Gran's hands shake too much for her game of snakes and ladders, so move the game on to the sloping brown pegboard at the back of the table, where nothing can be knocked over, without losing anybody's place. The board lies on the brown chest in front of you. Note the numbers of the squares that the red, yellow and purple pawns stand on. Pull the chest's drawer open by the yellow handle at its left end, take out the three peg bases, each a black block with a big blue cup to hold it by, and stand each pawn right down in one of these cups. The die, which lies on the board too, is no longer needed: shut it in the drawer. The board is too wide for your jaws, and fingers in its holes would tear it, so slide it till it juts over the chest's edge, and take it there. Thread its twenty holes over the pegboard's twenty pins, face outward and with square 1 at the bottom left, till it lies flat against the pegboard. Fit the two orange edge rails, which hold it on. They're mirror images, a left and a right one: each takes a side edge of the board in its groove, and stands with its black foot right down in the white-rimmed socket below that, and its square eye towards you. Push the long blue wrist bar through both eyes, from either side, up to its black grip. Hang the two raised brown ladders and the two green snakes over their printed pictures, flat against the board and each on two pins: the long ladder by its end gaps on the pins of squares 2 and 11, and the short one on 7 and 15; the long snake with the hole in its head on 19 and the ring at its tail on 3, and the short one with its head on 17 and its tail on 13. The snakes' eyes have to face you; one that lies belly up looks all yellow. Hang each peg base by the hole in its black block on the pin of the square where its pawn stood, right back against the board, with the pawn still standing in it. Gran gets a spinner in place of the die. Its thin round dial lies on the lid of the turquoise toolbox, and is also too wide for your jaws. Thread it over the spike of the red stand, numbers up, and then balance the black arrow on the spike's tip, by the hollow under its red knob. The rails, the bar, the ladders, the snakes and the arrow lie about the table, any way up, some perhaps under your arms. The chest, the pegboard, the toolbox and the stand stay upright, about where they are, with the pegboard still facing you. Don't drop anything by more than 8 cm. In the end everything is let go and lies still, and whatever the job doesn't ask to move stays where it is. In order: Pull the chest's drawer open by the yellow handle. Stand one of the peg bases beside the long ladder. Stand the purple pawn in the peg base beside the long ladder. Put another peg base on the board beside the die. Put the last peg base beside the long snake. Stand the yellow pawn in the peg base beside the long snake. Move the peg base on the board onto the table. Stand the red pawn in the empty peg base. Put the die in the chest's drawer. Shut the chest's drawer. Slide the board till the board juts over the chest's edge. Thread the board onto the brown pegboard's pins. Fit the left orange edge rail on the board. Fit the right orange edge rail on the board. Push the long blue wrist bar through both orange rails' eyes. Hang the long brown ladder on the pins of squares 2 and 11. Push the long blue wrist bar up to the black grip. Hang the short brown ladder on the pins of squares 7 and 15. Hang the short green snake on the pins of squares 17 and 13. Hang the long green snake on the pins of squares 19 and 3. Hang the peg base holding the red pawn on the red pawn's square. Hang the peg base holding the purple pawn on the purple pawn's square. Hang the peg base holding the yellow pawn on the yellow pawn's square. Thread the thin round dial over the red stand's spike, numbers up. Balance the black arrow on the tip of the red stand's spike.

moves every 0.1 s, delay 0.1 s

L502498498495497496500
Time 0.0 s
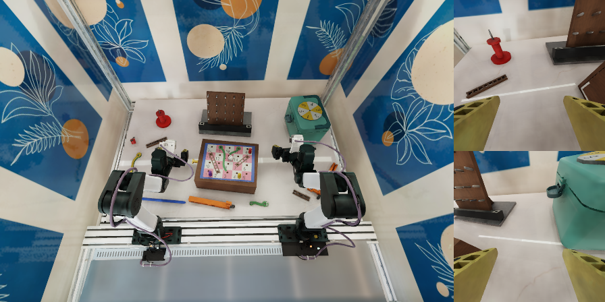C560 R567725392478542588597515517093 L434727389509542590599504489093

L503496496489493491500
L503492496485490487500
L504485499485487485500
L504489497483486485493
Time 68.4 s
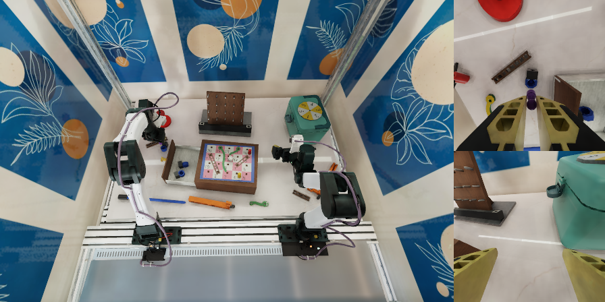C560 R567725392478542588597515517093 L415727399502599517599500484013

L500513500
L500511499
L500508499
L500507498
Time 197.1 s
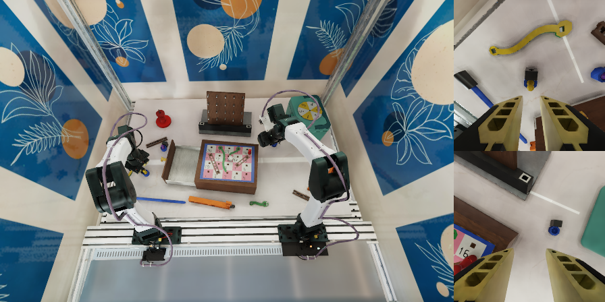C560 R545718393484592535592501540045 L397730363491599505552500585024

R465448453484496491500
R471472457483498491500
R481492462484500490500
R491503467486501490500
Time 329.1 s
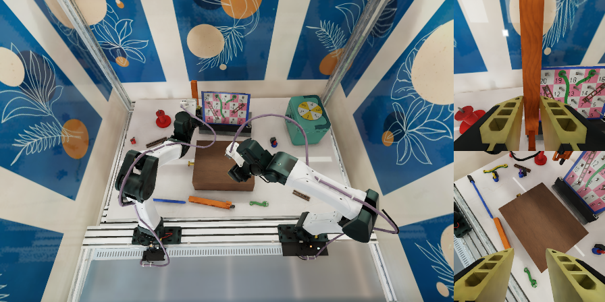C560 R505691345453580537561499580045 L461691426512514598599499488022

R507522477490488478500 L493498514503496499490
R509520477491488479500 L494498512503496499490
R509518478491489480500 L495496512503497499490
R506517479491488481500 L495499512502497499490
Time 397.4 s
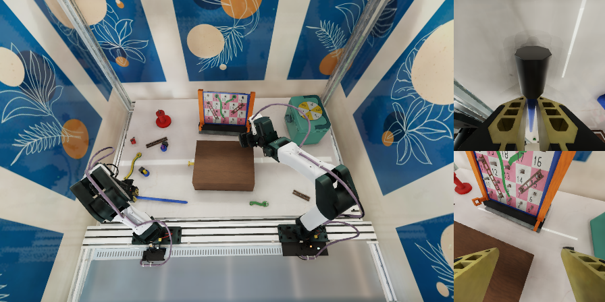C560 R527707396475566571595501533089 L393745331524597497510501600011

L520499497
L514499498
L513500498
L513501498
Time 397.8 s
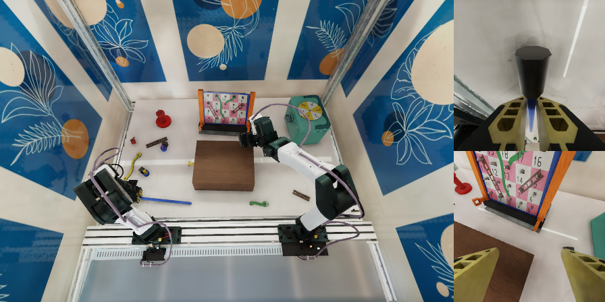C560 R527707396475566571595501533089 L397745330524597496510502600011

L515501498
L514501500
L512501501503498499490
L509501501503498499533
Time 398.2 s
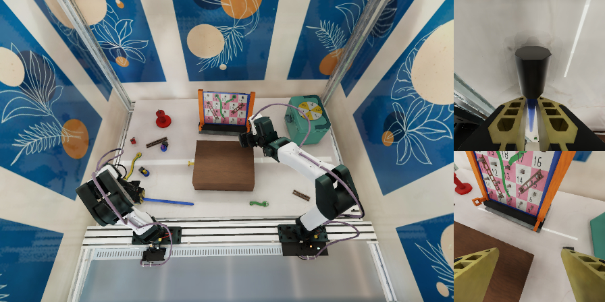C560 R527707396475566571595501533089 L400746329525597494510503599011

L508500501503498499533
L507500502503498499524
L507500502503498499500
L507500502503498499500
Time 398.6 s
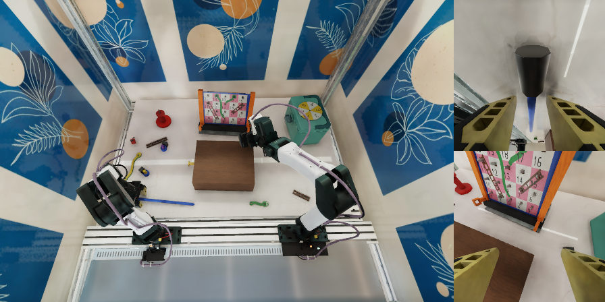C560 R527707396475566571595501533089 L401746329524597495510503599042

L507500502503498499500
L507500502503498499500
L507500502503498499500
L507500502503499499500
L507500502502499499500
L507500502502499499500
L507500501503498499500
L506499501503498499500
L506500501502498499500
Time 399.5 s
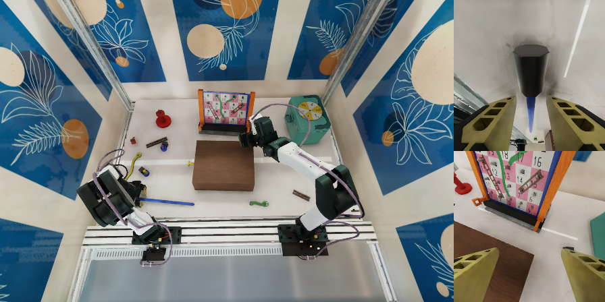C560 R527707396475566571595501533089 L401746329524597495509503600042

L506499501502498499500
L506500501502498499500
L506500501502498499500
L506500501502498499500
L506500501502498499500
L498496502502499499500
L490493502
L482493503502500499505
L478493504502501499505
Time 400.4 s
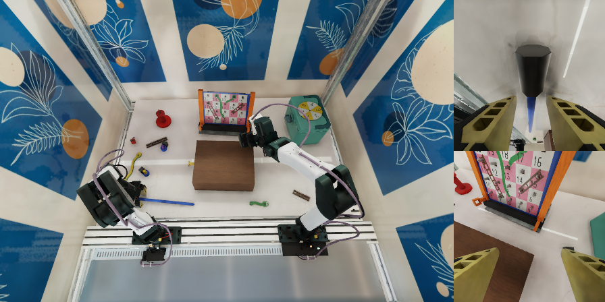C560 R527707396475566571595501533089 L401746329524597495508503600042

L484496501501502498500
L490499498499503497500
L492500497498504496500
L490500498498503497500
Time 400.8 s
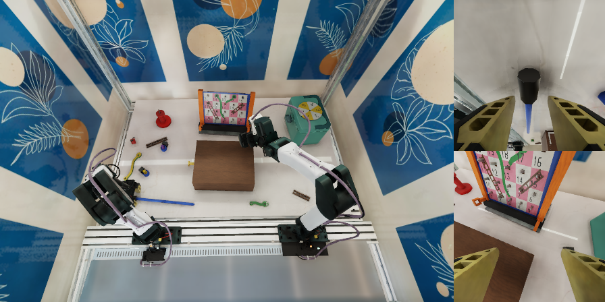C560 R527707396475566571595501533089 L394745331523597499507500600047

L490500498499503497500
L493499497499503498500
L495502497498503498500
L496505497498502498500
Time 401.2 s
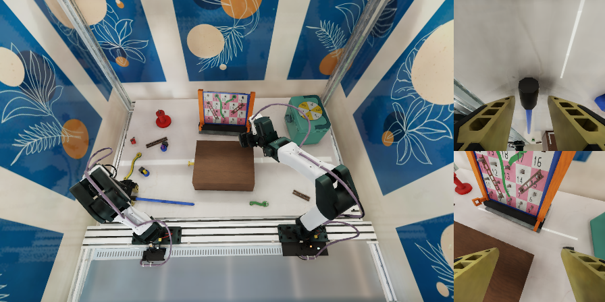C560 R527707396475566571595501533089 L391745331524597499508499600047

L497506497498502498500
L496504498
L496502499
L495502500
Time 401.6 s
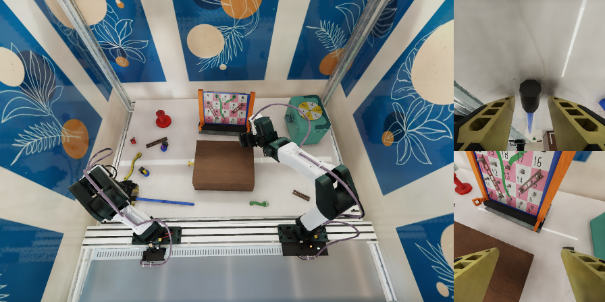C560 R527707396475566571595501533089 L392746331525597498509500600047

L496501499
L495501499
L495501500
L495501500
L496501500
L495501500
L496501500
L496501500
L496501500
L495501500
L495501500499501500495
L495501500500501500495
L495501500500501500490
L495501500500501500493
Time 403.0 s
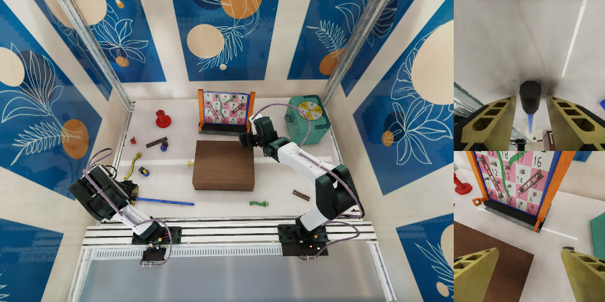C560 R527707396475566571595501533089 L392746331526597497509500600041

L495501500500501500460
L495501501500501500463
L495501501500501500479
L496501501500501500479
